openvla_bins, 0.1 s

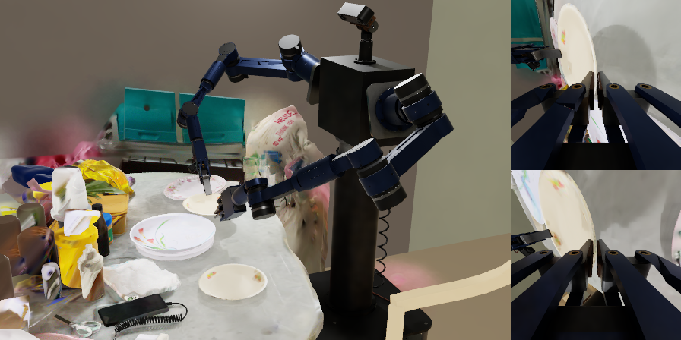R -164 75 2064, 23 91 -34, -13 38 92, 4. L -117 140 1891, -37 31 87, 20 95 -25, 4. Camera 851, 0 -94 -34

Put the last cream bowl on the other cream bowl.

130 127 124 128 129 128 0 130 126 124 128 130 128 0
